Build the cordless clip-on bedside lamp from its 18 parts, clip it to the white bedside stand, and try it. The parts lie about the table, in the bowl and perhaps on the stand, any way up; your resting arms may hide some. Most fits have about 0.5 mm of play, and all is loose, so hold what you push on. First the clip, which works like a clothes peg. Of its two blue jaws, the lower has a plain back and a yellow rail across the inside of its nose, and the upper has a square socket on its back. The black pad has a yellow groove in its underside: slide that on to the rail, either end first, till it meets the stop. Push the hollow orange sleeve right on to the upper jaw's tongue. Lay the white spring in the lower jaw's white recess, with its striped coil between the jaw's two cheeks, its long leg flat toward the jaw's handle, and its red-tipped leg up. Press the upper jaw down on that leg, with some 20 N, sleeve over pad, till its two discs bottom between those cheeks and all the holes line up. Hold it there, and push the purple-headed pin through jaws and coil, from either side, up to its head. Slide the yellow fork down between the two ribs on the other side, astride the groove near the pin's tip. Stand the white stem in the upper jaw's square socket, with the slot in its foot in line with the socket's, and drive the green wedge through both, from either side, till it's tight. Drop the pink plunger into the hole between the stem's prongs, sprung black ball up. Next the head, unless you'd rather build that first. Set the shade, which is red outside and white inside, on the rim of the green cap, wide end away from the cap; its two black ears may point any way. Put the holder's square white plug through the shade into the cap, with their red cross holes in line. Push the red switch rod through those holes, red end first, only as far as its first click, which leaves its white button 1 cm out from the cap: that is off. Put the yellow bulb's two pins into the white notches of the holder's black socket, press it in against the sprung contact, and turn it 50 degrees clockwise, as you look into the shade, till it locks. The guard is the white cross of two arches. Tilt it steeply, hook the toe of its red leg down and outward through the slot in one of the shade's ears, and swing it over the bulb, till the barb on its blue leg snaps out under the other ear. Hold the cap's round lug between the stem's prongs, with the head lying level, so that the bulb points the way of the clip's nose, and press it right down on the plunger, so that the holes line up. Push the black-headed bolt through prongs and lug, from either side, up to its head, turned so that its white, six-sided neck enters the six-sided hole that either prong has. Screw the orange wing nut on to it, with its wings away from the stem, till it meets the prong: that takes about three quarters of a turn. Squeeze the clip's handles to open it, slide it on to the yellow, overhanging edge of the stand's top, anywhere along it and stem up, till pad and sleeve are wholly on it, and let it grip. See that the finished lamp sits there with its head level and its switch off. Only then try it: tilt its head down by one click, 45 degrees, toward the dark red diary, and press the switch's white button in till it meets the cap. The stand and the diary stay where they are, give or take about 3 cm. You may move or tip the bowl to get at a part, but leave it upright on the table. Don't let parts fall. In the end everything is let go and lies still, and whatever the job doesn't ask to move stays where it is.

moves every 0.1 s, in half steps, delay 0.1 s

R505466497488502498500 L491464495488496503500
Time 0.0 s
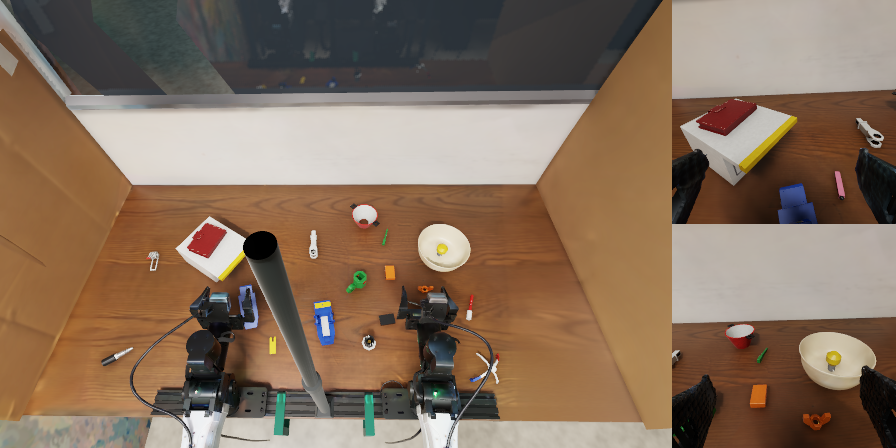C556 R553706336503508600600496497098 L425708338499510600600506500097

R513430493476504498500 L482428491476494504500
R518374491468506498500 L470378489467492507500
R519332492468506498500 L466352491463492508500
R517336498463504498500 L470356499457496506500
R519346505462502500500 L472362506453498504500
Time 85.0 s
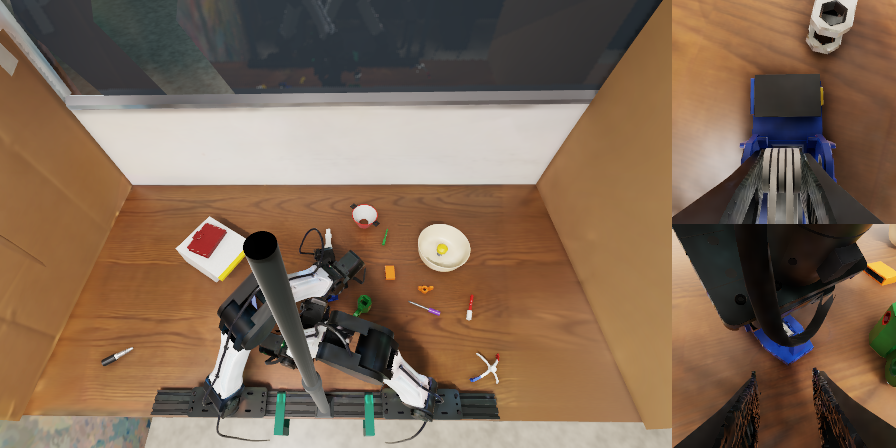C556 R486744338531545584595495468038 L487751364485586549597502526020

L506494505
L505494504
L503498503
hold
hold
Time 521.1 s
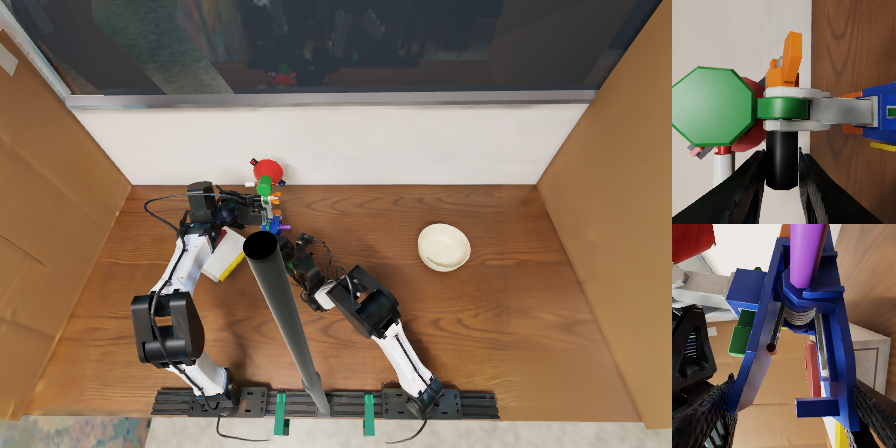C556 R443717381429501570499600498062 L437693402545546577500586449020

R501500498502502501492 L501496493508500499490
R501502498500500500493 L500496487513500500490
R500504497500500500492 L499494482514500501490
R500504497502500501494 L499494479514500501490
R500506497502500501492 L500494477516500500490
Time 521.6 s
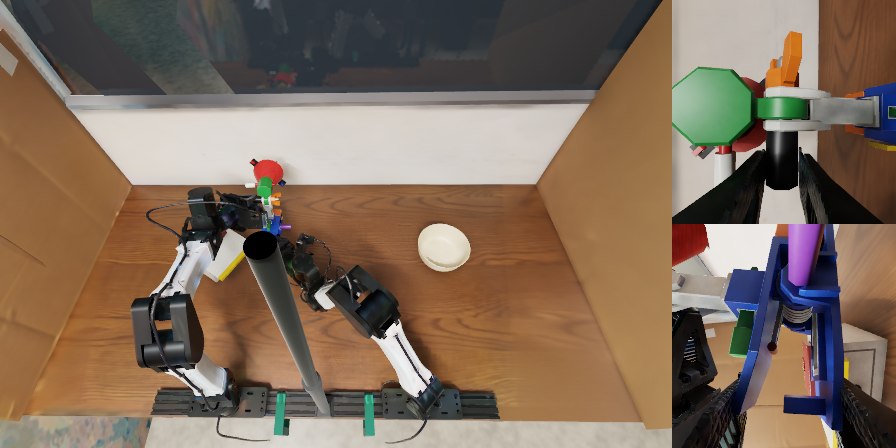C556 R443718381429500571499600498052 L438693400545538581500590457020

R500508497501500498494 L499496476516500500490
R501510498500500497492 L499498476513500500490
R501508498501500498494 L499498476513500500490
R503510500500500500492 L500498474514500498490
R503512500500500500494 L502500476514500498490
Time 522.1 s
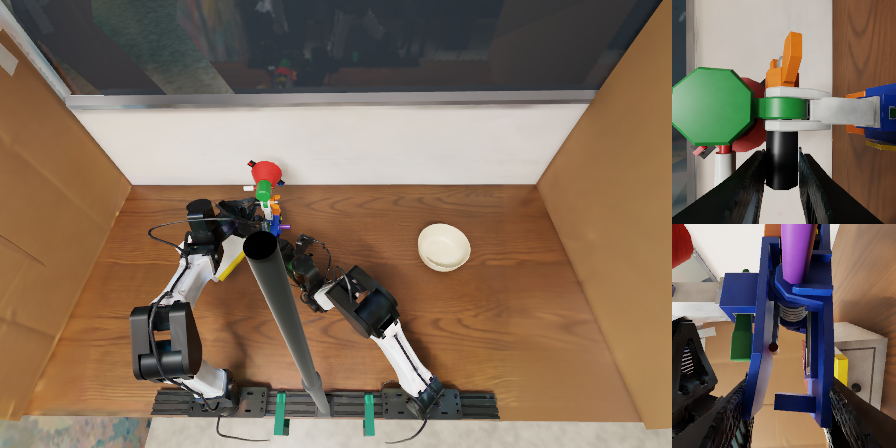C556 R443718381429500570499600499043 L438692397545527585499595470020

R503512500500500500492 L500502477512500497490
R504512501498500499493 L500504477512500497490
R504512501500500497491 L499504476512500497490
R504510501500500500493 L499504476512502497490
R504512501500502500492 L499506479511502496490
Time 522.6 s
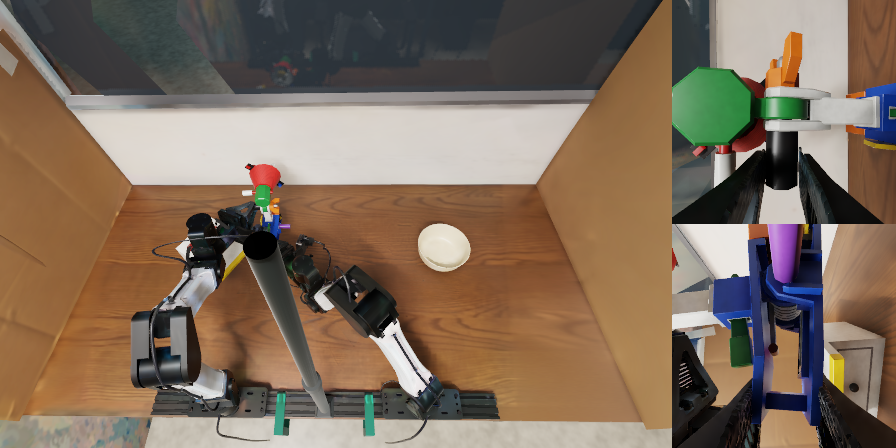C556 R443719381429500570499600499034 L437691393544516588499599483020

R504512501500502500492 L499508479510502498490
R504510501498502499486 L501508483
R505508504500502497487 L503508490
R508506506498502499488 L503504493
R508504506 L502504494
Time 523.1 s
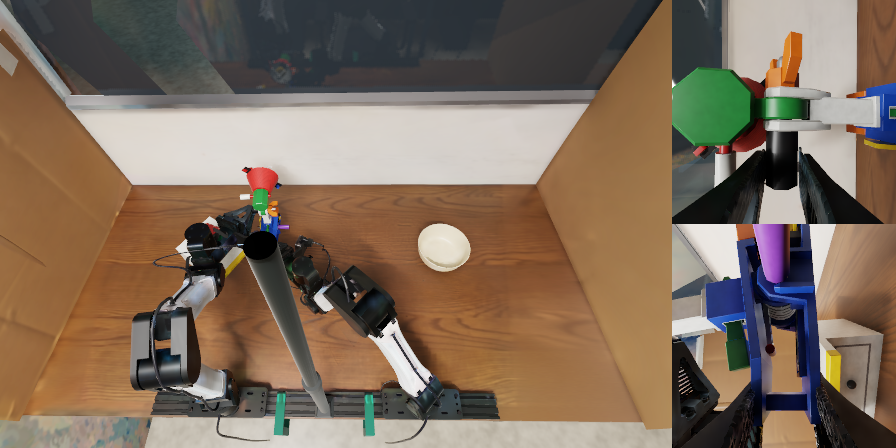C556 R442720380428500569499600499033 L436692391544511589500599488020

R506506505 L502504494
R504506501 L502504494
R506506502 L504504495
R505506504 L503504497
R505506504 L504504498
R505504504 L504504498
R505504504 L504502498
R506504505 L504502498
R505504504 L504502498
R505504504 L504502498
R505504504 L504502498
R505502504 L504502498500502500517
R505502504 L504502498500502500517
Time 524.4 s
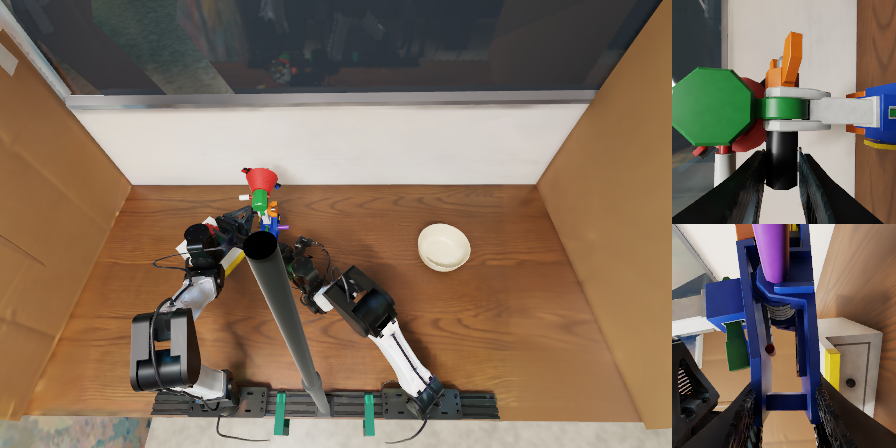C556 R442720380428500569499600499033 L436692391544511589500599488022

R505502504 L504502498500502500514
R503490503 L497504503
R504490501 L495502506
R504490501 L495502506
R504490501 L495502506
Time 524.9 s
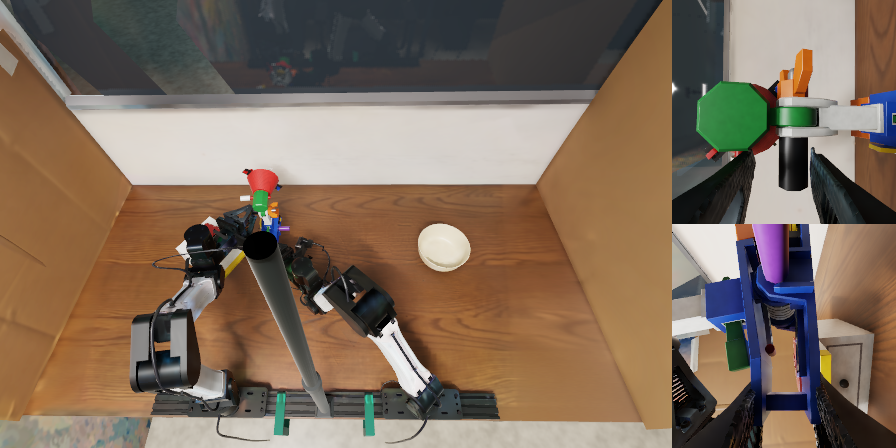C556 R442722380428502570500600497033 L438692390547511588500599488035

R502490501 L493502505
R502490501 L492502507
R502490501 L492502507
R500492500 L493502505
R500492500 L493502505
R500492500 L493502505
R500492500 L495502503
R500492500 L495502503
R500492500 L495502503
R500492500 L495502503
R500494500 L497502503
R498494499 L497502503
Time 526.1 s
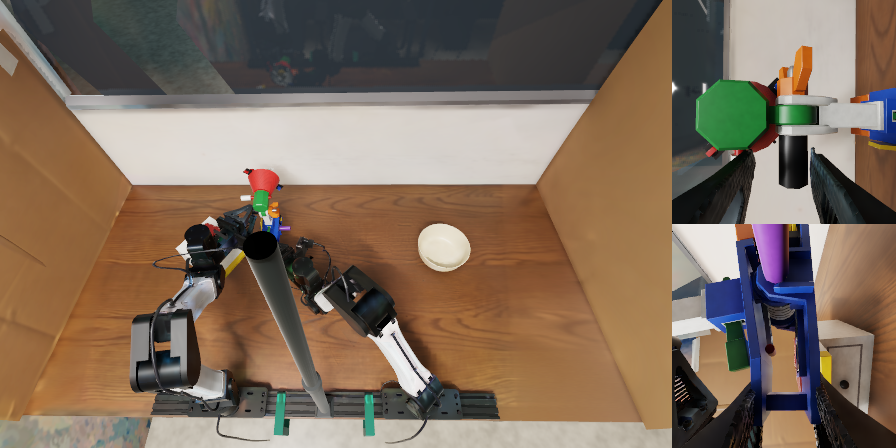C556 R443722380428502570500600497033 L437692390546511588500599488035

R498494499 L497502503
R498494499
R498494499
R497494500
R497492500
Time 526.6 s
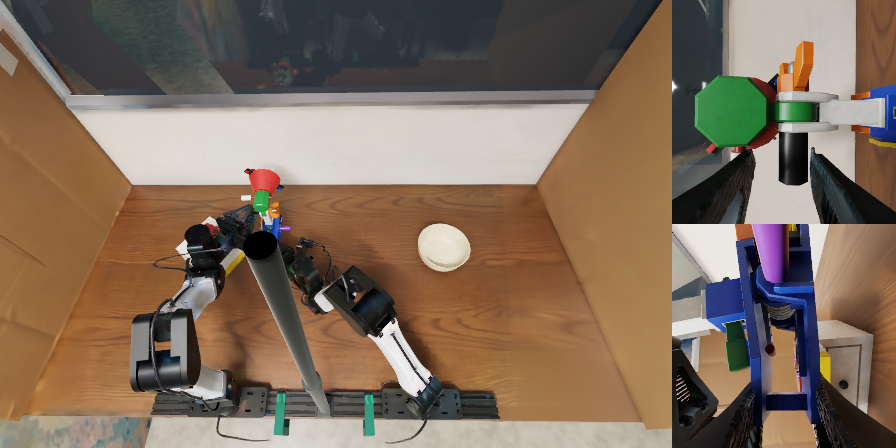C556 R443722380428502570500600497033 L437692390545511589500599488035

R497492500
R497492500
R496492499
R496492499
R496492499
R496492499
R497494500
R497494500 L483496473502498501500
R497494500 L464492448
R496494499 L457496422498496496500
R497494500 L458506405493498489500
R533512485498488496490 L465542390477496468500
R567530471493474489490 L467570378464492448500
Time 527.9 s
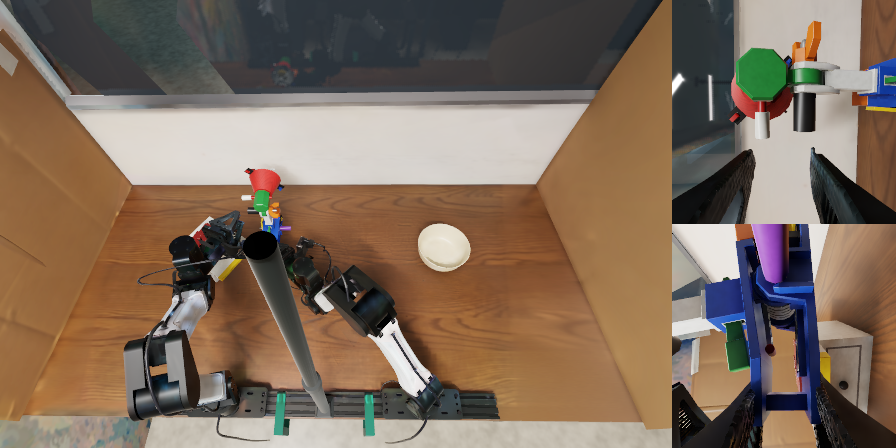C556 R443722380428502570500600497033 L428689378540509591503599489035

R578536457492460488490 L467584366456488434500
R561524449495452491490 L466586360453486424500
R532508431499442494490 L466584360454486420500
R512502415503432497490 L471582361455488418500
R502514402500426497490 L475560378464492430500
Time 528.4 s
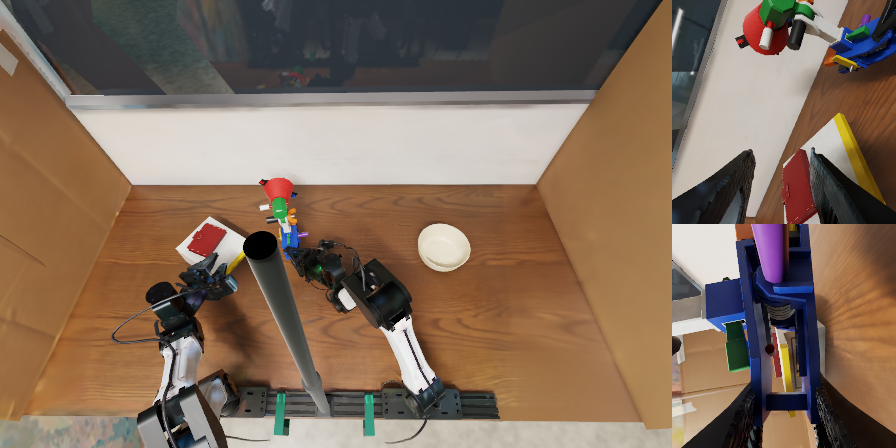C556 R459730375415512552508599490033 L415705351529521593548581467035

R504530396495424496490 L480530397477496443500
R498516401497422500490 L500530418485502455500
R488500406502422504490 L514536434490506464500
R473498393502418507490 L520520462501510483500
R457500384499414507490 L517502483508512496500
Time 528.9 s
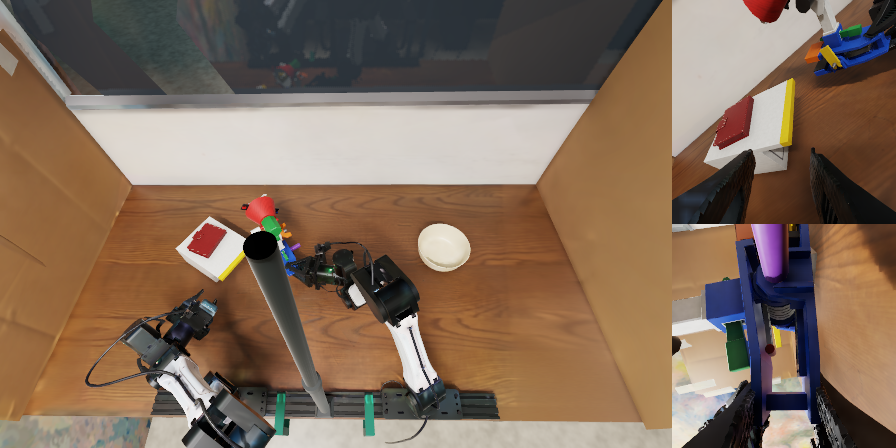C556 R458731361402512513510599491033 L410714334529529591575552460036

R449506397498424506490 L516494493510510500500
R446516411495434506490 L512496494507508498500
R448524440495452503490 L511498496505506497500
R453526472494470501490 L509498495504504495500
R470524489494482498490 L508500496
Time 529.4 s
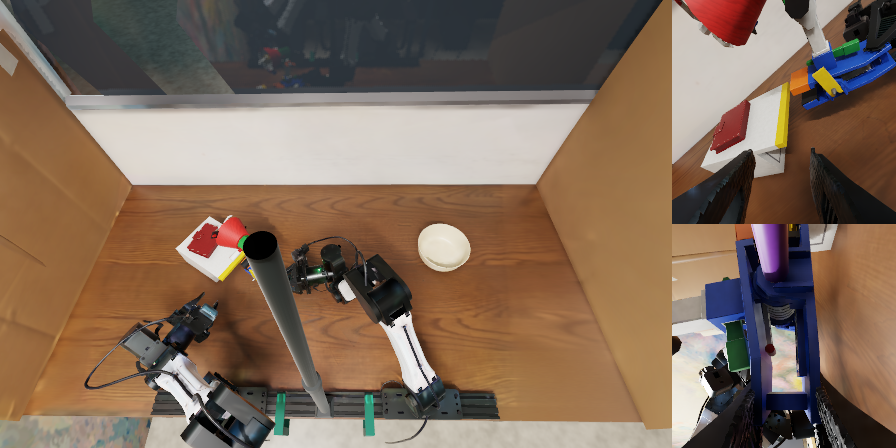C556 R448729350402507480508600495033 L412714334532526591573555459036

R485524493494488498490 L507502498
R494526488494490498490 L505502497
R496528486494490498490 L504504498
R496528486494492498490 L503504497
R496528486494492498490 L501506498
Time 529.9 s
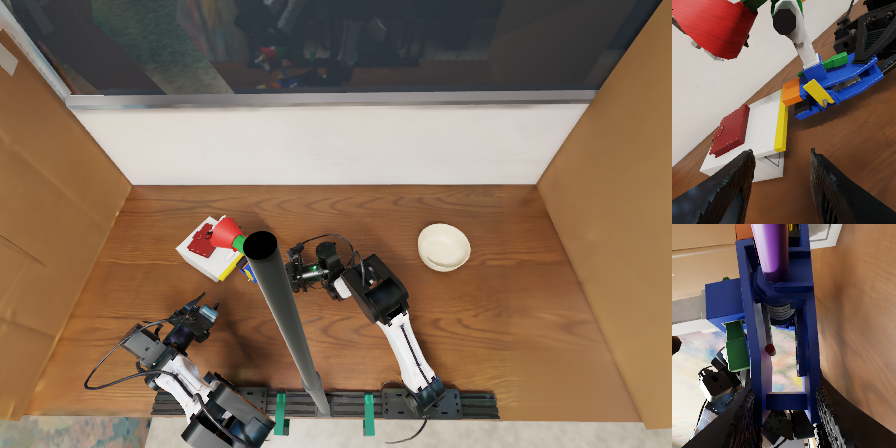C556 R447729351402507479508600495033 L412713334533525591573554458036

R497522488494492498490 L501506498
R496510489497494500490 L501506498
R498500493 L501506498
R497498497 L501504498
R500500500
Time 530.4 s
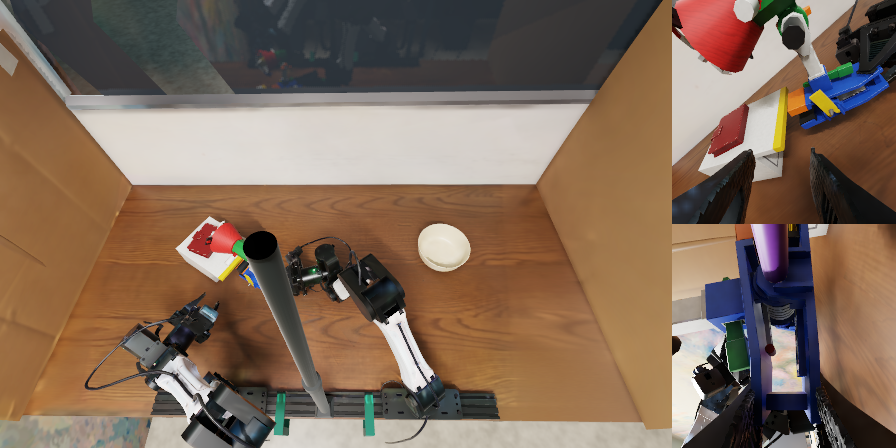C556 R447731349403507476509599493033 L412713334534525591573554458036

hold
hold
hold
R494502508
R488500511500502500490
R484498513502504501490
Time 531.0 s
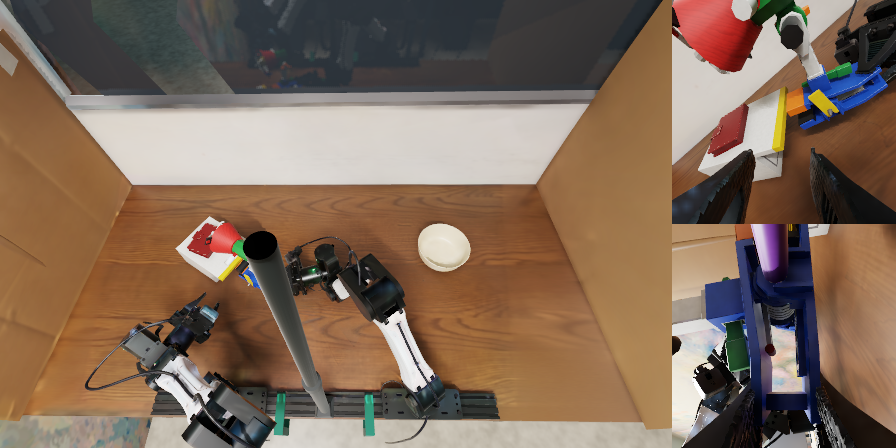C556 R446732350403506475508599494033 L412714333533525591573554458036

R488498511
R487500513
R485500516
R483500517
R485500516
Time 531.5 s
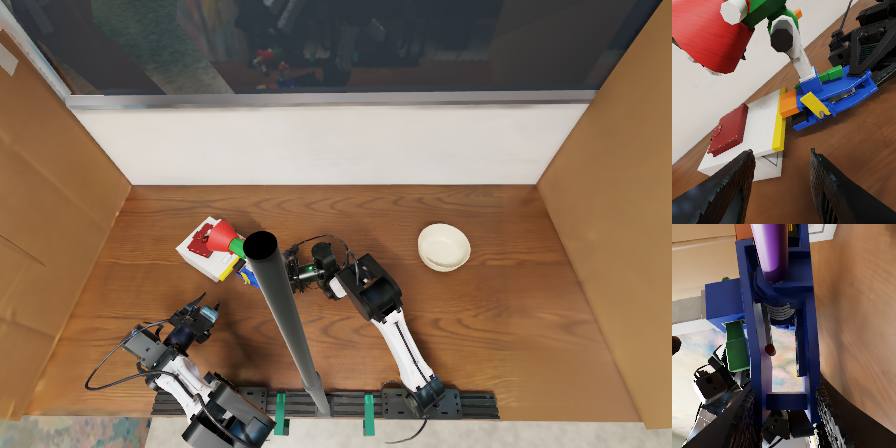C556 R443731351403506475507600495033 L412714333533525591574553458036

R490502512
R494502511
R495502509
R498502509
R498502509
R497502507
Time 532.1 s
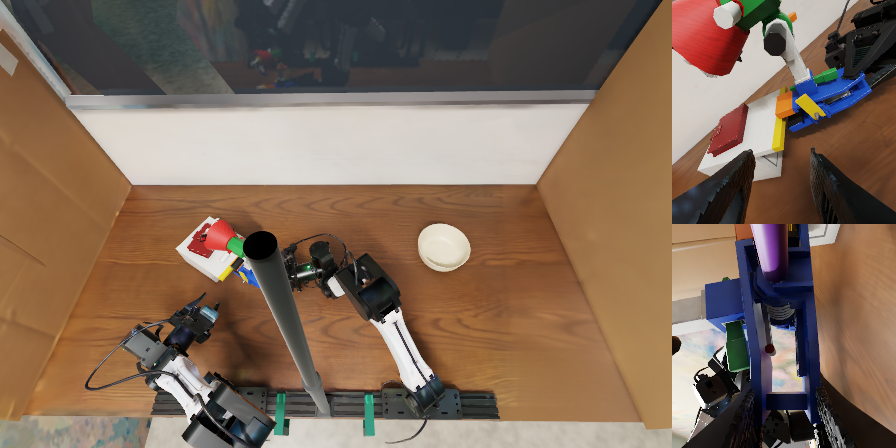C556 R442731351403506475507600494033 L412714333533525591574553458036

R497502507
R498500506
hold
hold
hold
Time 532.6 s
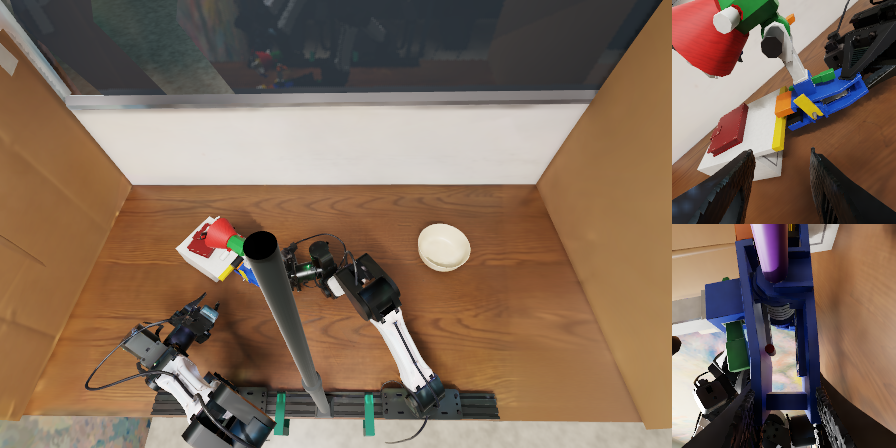C556 R442731352403506477508599494032 L412714333533525591574553458036

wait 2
R496500502
R491500505
R488500506
R485500506
R485500509
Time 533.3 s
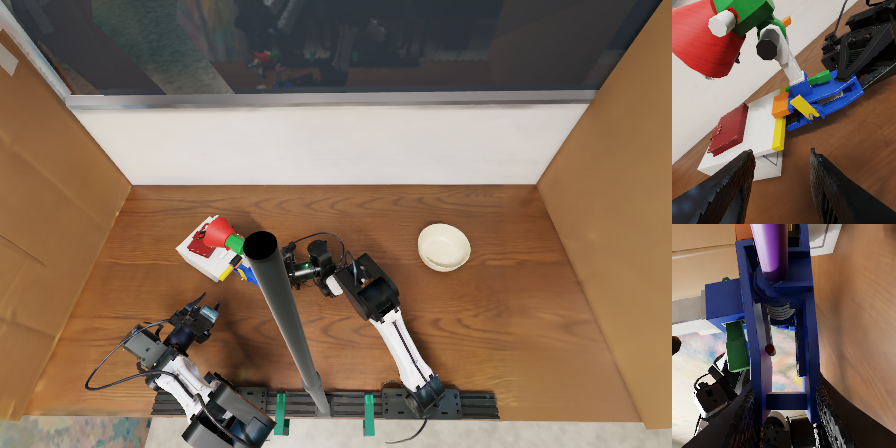C556 R440731353403506477508600494032 L412714333533525591574553458036

R487500507
R487500510
R487500510
R487500510
R487500507
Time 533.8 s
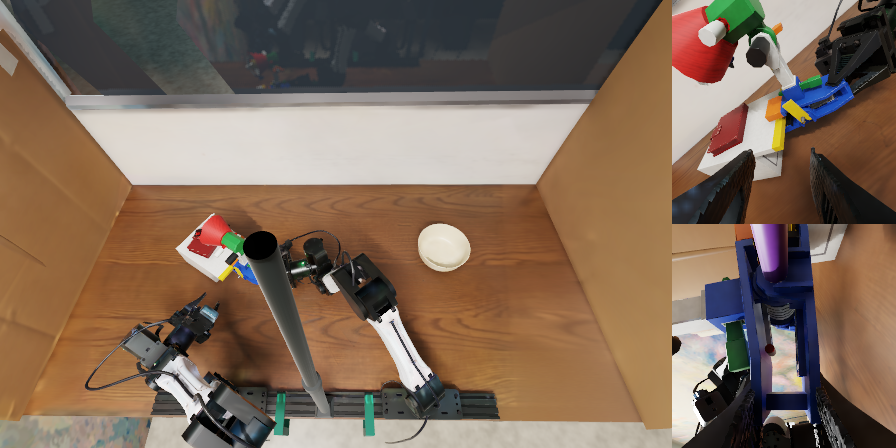C556 R437732355403506477508599494032 L412714333533525591574553458036

R485498509
R485498509
R491498505
R496498502
hold
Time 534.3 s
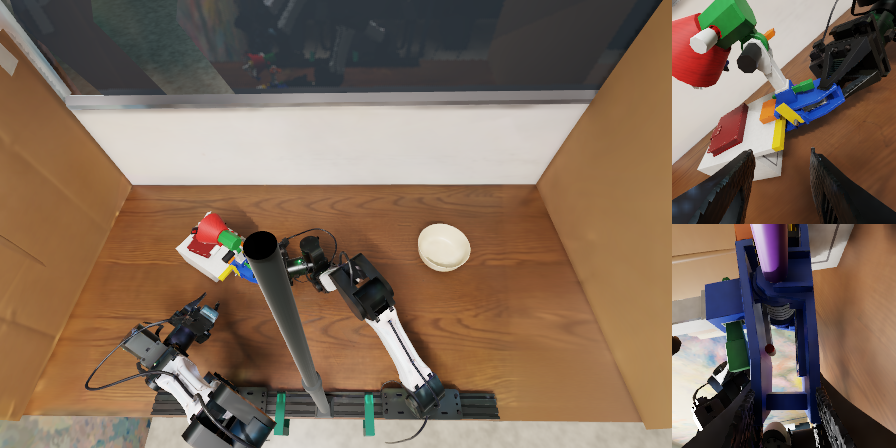C556 R435731357403506477508599494032 L412714333533525591574553458036

hold
R500498500498500496490
R500494500496500492490
R500488500498500493490
R503486497495500491490
R504488495495500491490
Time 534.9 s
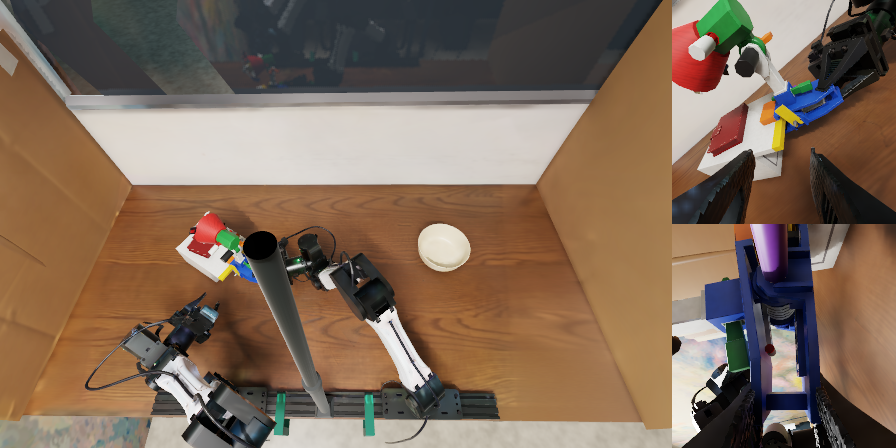C556 R435731357403510476512599492032 L412714333533525591574553458036

R504488495493502492490
R504490495497502495505
R504492495
R504492495
R504494495
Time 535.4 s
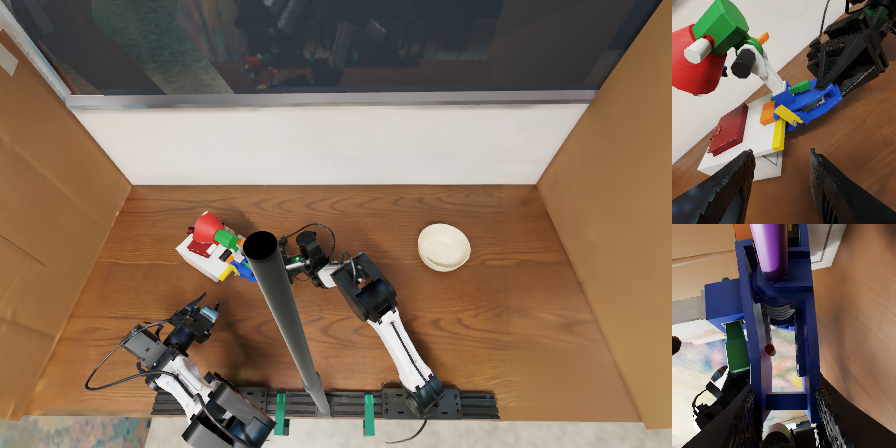C556 R435731357404512476514599492033 L412714333533525591574553458036

R505492497
R507496498499502502508
R508498499502502507500
R508500499504502511514
R510508498504498511500
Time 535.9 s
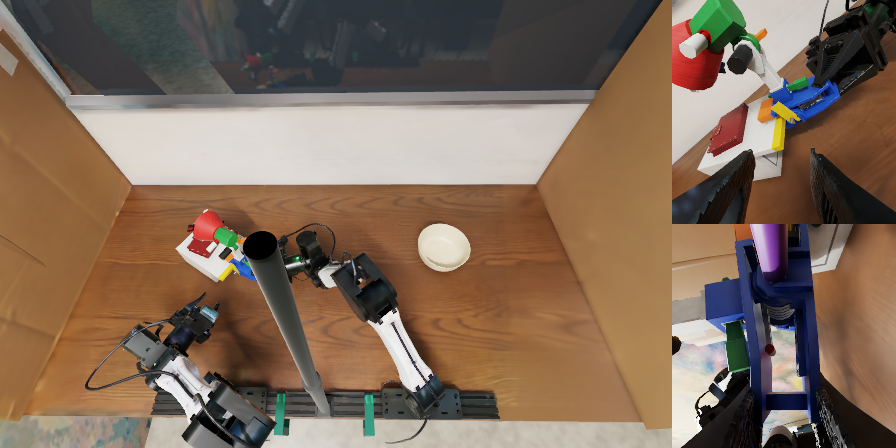C556 R435728358403509478511599493040 L412714333533525591574553458036

R510518498505498509496
R511534496501498506490
R510534498501500508500
R510532498501500508500
R510534498502500507504
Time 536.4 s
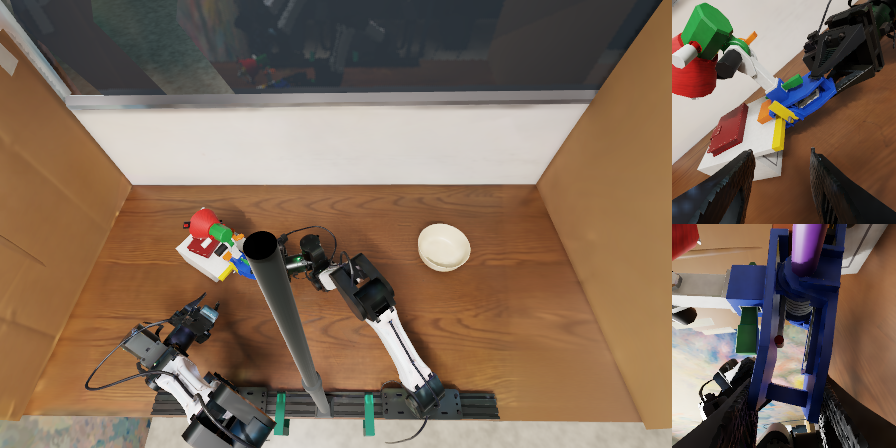C556 R435727358403501478501600500039 L412714333533525591574553458036

R510530498502500507500
R510530498502500504506
R508530499
R508530499494498498500
R508530499494498498500
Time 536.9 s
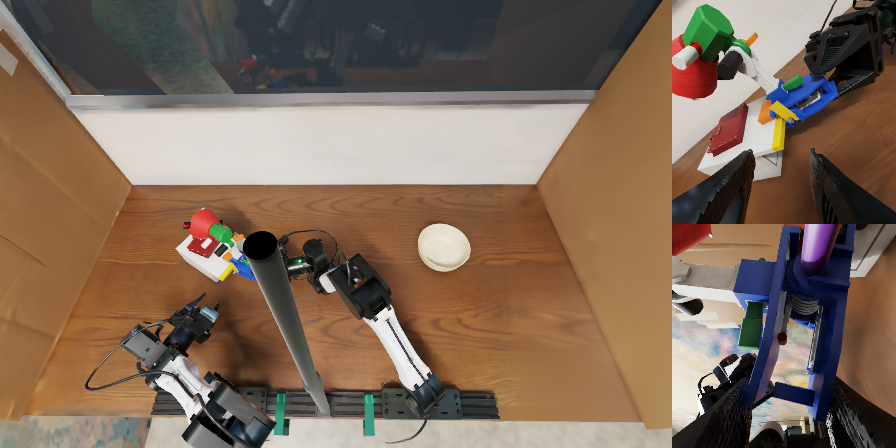C556 R435727357403498478497600504047 L412714333533525591574553458036

R507530498494498498500
R505526497494498498500
R503518497494498498506
R504510498497498497506
R504506498
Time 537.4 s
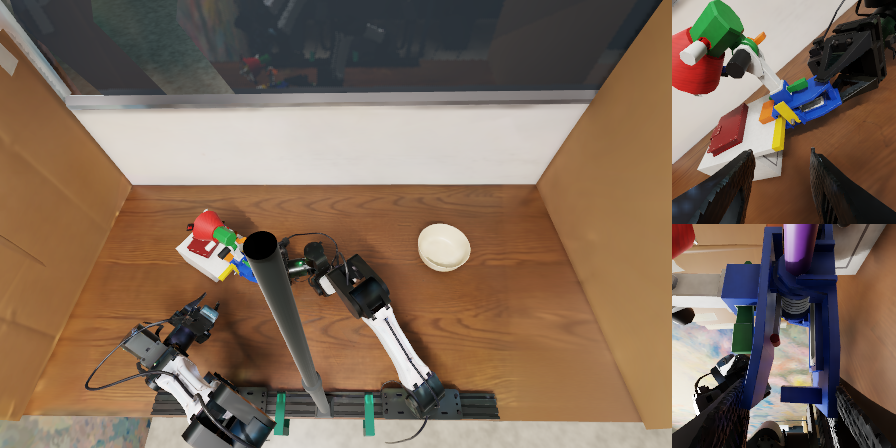C556 R435730357403498478497600502053 L412714333533525591574553458036

R501504498
R501504498
R501504498
R503502500500498500512
R503502500500498500512
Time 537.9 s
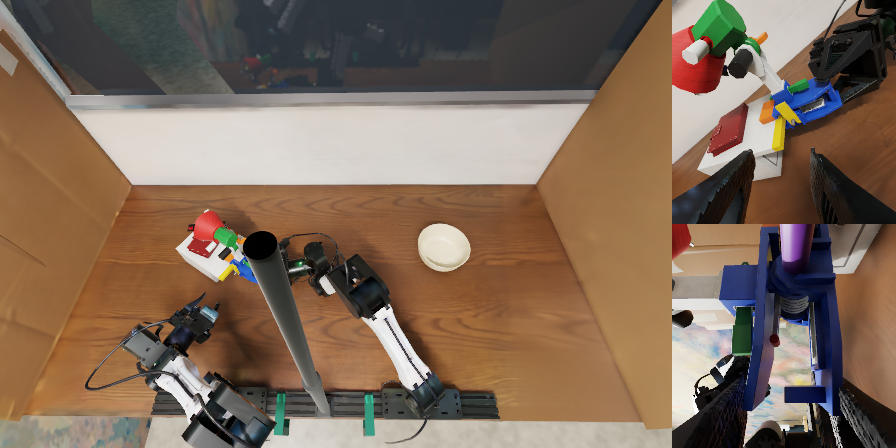C556 R435731356403498477498600501059 L412714333533525591574553458036

R502502501500500500506
R501500506
R499502507
R499500507
R499500507
R499502507
R499502504
R499502504
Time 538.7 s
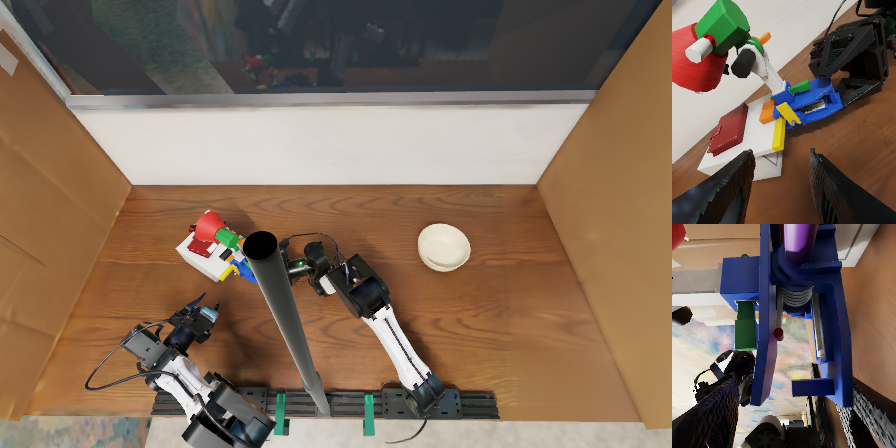C556 R436730356403498475498600501065 L412714333533525591574553458036

R499502504
hold
hold
hold
hold
